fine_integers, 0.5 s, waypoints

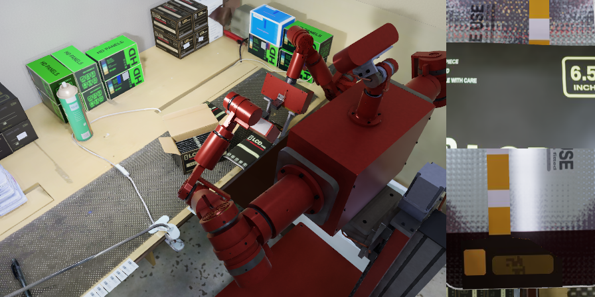R 336 -120 105, -3 35 -94, 100 7 0, 73. L 330 -69 105, 5 -57 -82, -100 -10 0, 85. Camera -249 627 977, 52 -45 -72, -66 -75 0
33564,-12042,10463,-19464,-20870,-3506,7280,32952,-6933,10500,19728,-17910,6175,8478

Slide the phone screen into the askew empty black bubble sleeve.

33546,-10823,10619,-19509,-20869,-3497,3157,33004,-7007,10905,19604,-17970,6304,4370
